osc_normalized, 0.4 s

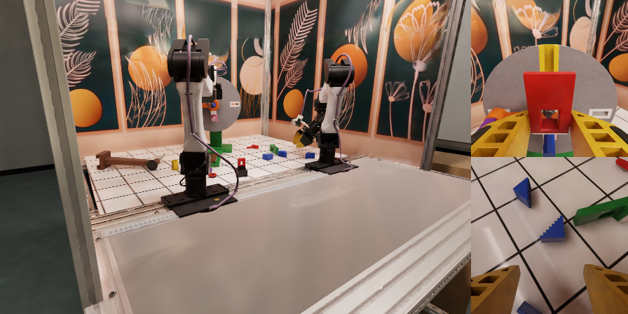R 174 -305 64, 39 59 -71, 83 -55 0, 61. L 360 49 313, 83 -56 5, -56 -83 1, 34. Camera -667 608 328, 80 -54 -26, -55 -83 0

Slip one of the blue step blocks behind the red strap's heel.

[0.000, 0.000, 0.000, 0.000, 0.000, 0.000, -0.34, 0.027, -0.019, -0.006, -0.001, 0.007, 0.006, 0.50]
